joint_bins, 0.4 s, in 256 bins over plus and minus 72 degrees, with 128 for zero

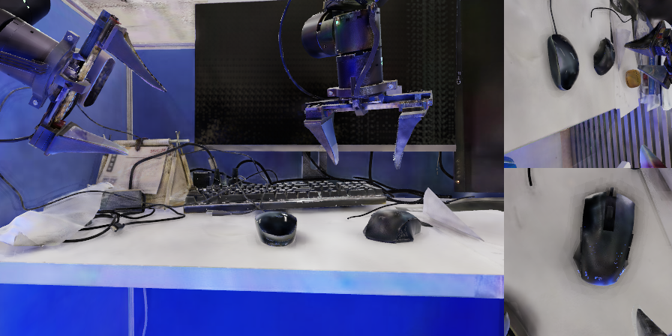R joints 23 119 109 -68 16 55, 433 -174 119, 26 -18 -95, -55 -83 1, 80. L joints -8 84 54 -13 47 -32, 353 125 163, 38 -79 -48, -14 -56 82, 87. Camera -29 -10 120, 100 0 -4, 0 -100 1

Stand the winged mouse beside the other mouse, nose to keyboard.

124 128 129 125 128 133 236 128 128 128 128 128 128 255
